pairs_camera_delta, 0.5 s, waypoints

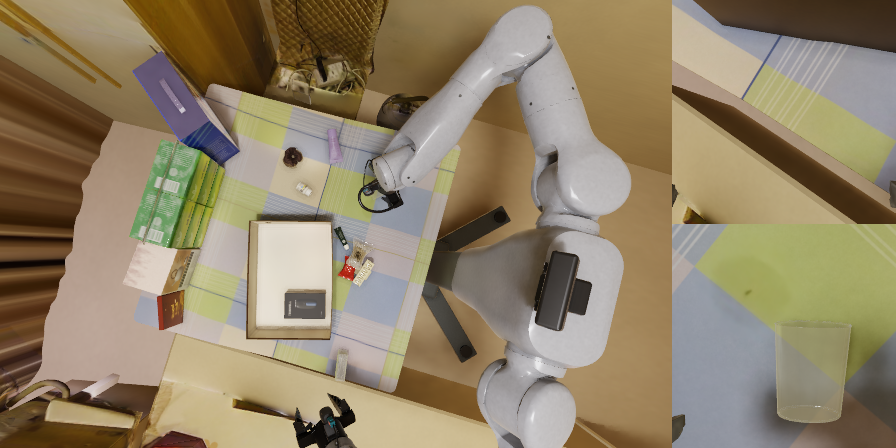R 133 -103 1005, -1 6 100, -42 -90 5, 82. L -55 461 893, -40 -20 89, 90 -26 35, 83. Camera 1134, 0 -7 -100

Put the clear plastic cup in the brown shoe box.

R: position x=+18 y=-24 z=+18 rotation rx=+0.0 ry=+0.5 rz=+0.7 grip=+1 | L: position x=+0 y=+0 z=+0 rotation rx=+0.0 ry=+0.0 rz=-0.1
